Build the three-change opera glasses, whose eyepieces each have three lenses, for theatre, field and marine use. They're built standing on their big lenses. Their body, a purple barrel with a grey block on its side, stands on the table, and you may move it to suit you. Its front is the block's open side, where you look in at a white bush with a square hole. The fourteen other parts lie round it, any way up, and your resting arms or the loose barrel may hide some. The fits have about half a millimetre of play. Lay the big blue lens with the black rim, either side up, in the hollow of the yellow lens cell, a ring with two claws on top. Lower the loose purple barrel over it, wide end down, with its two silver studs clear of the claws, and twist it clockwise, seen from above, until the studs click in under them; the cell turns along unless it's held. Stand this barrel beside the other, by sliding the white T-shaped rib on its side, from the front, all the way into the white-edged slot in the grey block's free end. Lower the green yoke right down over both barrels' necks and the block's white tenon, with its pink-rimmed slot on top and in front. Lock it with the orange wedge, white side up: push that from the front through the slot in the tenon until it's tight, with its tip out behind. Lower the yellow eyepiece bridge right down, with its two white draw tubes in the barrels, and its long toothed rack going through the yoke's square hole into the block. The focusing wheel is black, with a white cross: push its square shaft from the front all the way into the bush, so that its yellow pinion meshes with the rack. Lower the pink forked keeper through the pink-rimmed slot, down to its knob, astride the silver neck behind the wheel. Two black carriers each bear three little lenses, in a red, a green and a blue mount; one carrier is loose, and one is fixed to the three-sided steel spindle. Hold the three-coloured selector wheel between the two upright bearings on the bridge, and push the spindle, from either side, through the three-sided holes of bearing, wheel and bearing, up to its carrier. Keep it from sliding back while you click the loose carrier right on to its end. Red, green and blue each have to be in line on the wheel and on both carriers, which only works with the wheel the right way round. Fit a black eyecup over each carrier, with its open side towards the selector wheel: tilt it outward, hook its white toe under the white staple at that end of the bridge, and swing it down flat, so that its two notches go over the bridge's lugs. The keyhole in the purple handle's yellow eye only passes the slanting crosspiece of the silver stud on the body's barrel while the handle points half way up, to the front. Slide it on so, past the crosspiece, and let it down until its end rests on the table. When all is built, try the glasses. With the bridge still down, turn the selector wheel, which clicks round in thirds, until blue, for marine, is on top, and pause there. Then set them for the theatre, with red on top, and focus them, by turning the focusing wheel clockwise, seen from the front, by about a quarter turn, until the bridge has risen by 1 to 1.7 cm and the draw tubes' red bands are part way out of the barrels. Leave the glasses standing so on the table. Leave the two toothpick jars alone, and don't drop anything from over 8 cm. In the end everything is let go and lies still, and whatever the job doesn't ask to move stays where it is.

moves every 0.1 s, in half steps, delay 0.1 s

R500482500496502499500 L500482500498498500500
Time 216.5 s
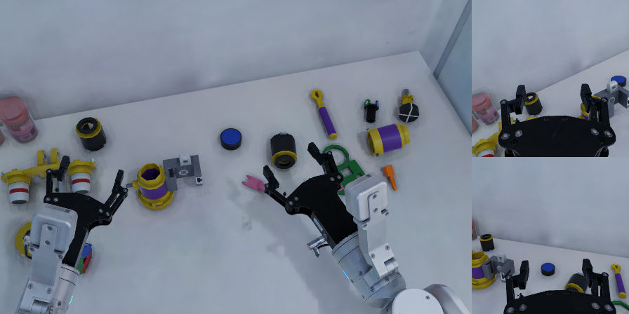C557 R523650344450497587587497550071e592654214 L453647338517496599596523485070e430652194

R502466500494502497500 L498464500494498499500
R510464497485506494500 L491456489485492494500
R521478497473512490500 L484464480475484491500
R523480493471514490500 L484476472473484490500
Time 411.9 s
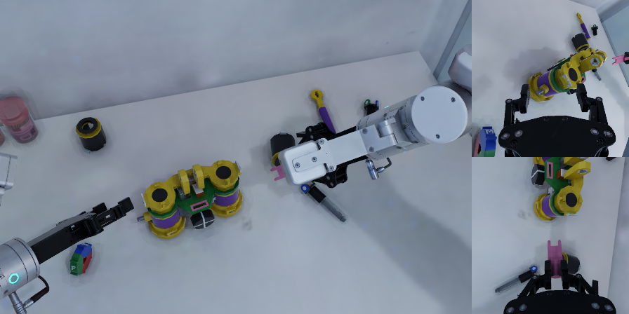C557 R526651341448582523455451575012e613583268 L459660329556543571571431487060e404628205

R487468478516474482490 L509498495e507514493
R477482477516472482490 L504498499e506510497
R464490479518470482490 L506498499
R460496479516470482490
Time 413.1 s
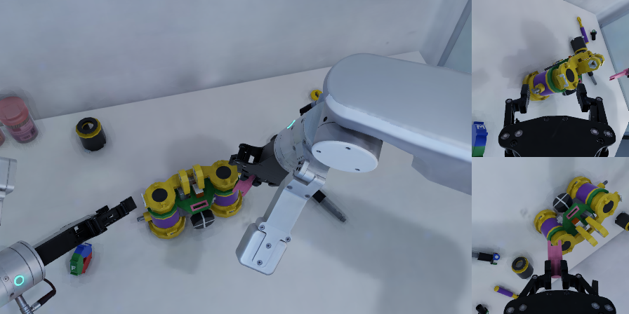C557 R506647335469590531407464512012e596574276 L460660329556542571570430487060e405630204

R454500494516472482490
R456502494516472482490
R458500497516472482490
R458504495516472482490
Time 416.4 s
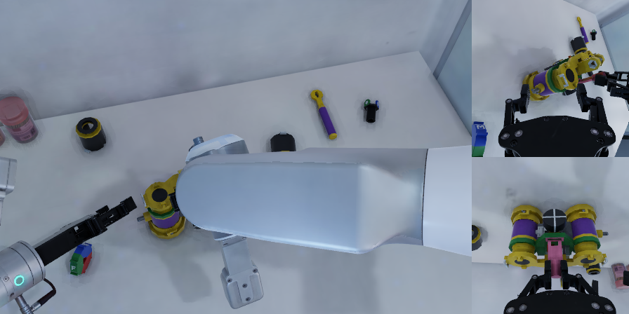C557 R490657333481588544408500460012e575573281 L460660329556542571570430487060e405630204

R498514500
R498514500
R500510500
R500506500
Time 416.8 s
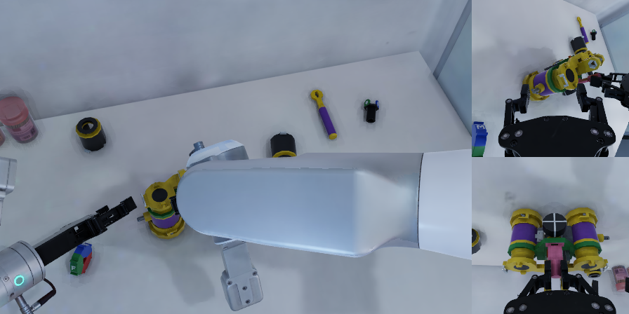C557 R490659333481588544408500460012e575574281 L460660329556542571570430487060e405630204

R500506500
R500506500
R500510500498498502490
R500514500
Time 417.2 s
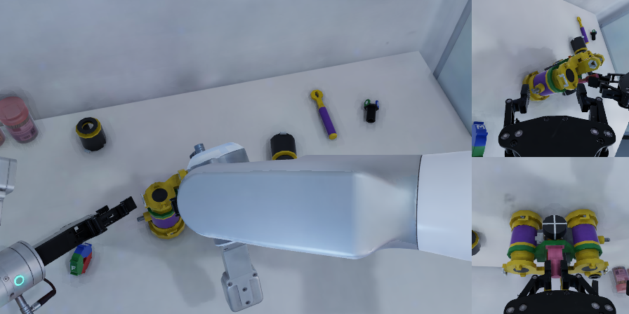C557 R490661333480588544409500459012e575575282 L460660329556542571570430487060e405630204

R500514500
R500512500
R500512500
R500510498
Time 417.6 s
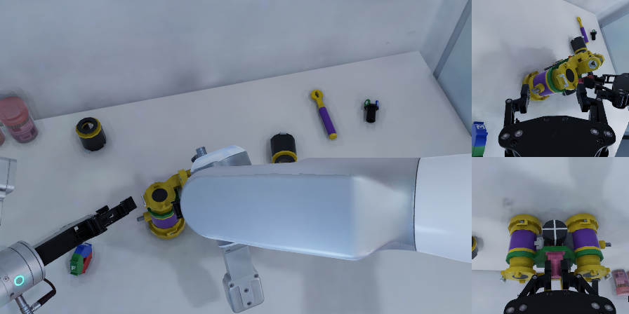C557 R490663333480588543409499459012e575576282 L460660329556542571570430487060e405630204

R500508498
R500508500
R500508500
R500508498
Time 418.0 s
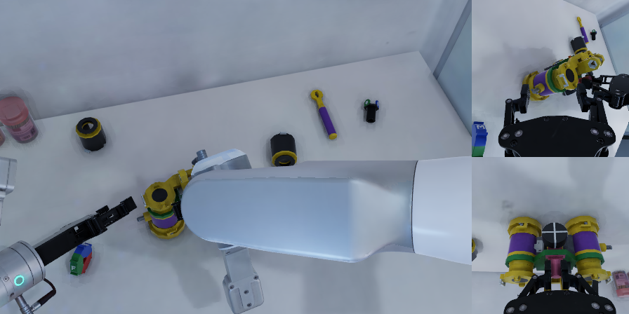C557 R490664333480588543409499459012e574577282 L460660329556542571570430487060e405630204

R500508498
R500506500
R498506500
R498504500
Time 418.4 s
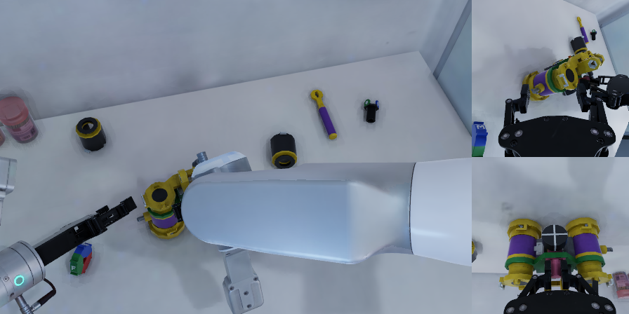C557 R490665333480588543409499459012e574577282 L460660329556542571570430487060e405630204

hold
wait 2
R500500498500500500514
R500500498500500500511
R500500500500500500508
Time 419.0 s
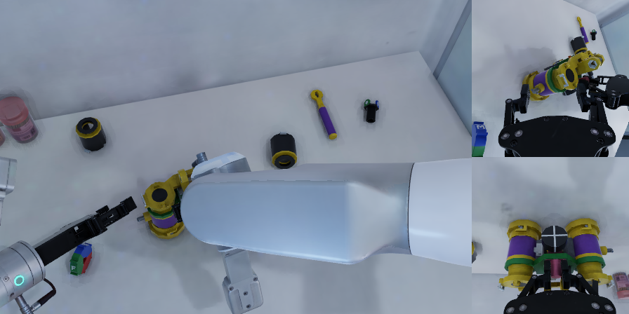C557 R490665333480588543409499459021e574577282 L460660329556542571570430487060e405630204

hold
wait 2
R503480496 L485502488500502516500
R503460492 L473504476500504530500
R522444489 L467502474502506534492
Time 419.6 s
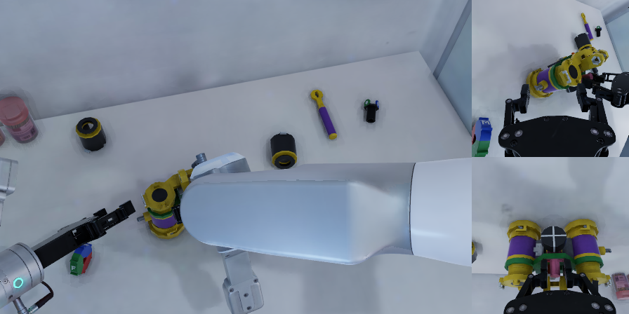C557 R490661331480588543409499459022e577575281 L457661326551550570579440485059e403628203

R539442483 L469502474502506533492
R532460490 L480502483501504520494
R541486491502500500514 L482502484502504518490
R562506488500500500514 L478504481501504524491
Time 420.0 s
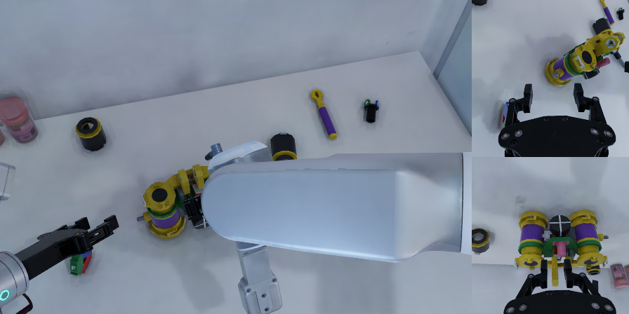C557 R496655328480588543409499459026e584571279 L453661322545557569586453482050e400624200

R570514487500502500509 L476502481501504524495
R564514488500502500516 L477504479501504526491
R554516489498500500515 L473508478500504528492
R543512494500500500509 L480506483501504522495
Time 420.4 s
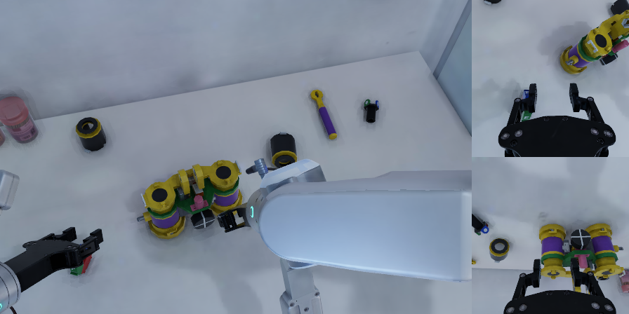C557 R509658326480588543409499459047e594572277 L448663318535564568593471479038e397621198

R535510494e534514488 L480510485501504522491
R527508495e530514490 L480512485501504524491
R525508495 L482512486501504522494
R517504496 L489508491500504514500
